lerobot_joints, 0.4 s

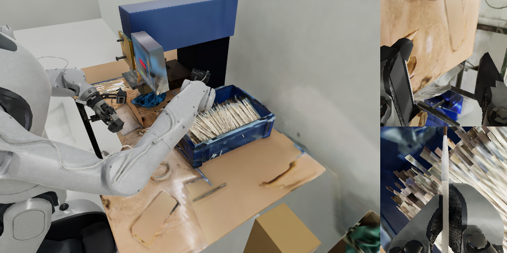R joints -25 -71 47 -66 -28 -17 63, 598 -27 183, 35 65 -67, 75 -63 -21, 3. L joints 96 -51 -68 -134 -9 31 -30, 294 36 151, 41 -77 -49, 13 -48 87, 41. Camera 212 -709 751, 35 67 -66, 88 -47 0
{"right_j1.pos": -25.3, "right_j2.pos": -71.5, "right_j3.pos": 46.9, "right_j4.pos": -66.0, "right_j5.pos": -28.2, "right_j6.pos": -17.1, "right_j7.pos": 62.7, "right_grip.pos": 3, "left_j1.pos": 96.4, "left_j2.pos": -50.7, "left_j3.pos": -68.0, "left_j4.pos": -133.5, "left_j5.pos": -9.3, "left_j6.pos": 31.3, "left_j7.pos": -30.1, "left_grip.pos": 34}

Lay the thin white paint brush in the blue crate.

{"right_j1.pos": -18.7, "right_j2.pos": -76.0, "right_j3.pos": 42.5, "right_j4.pos": -55.3, "right_j5.pos": -33.2, "right_j6.pos": -27.2, "right_j7.pos": 61.1, "right_grip.pos": 0, "left_j1.pos": 96.4, "left_j2.pos": -50.7, "left_j3.pos": -68.0, "left_j4.pos": -133.5, "left_j5.pos": -9.3, "left_j6.pos": 31.3, "left_j7.pos": -30.1, "left_grip.pos": 35}
